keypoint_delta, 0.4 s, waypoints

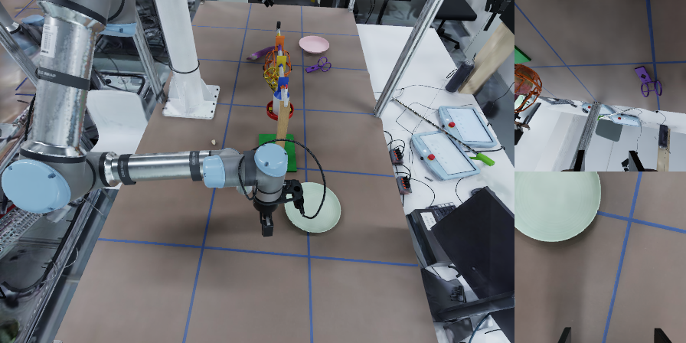R 33 790 358, -1 100 -5, 12 -4 -99, 87. L 76 652 1523, 70 48 -53, 44 30 85, 50. Camera 996, 1 82 57, 100 -2 0

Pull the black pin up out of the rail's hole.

L456520362516395445484437471
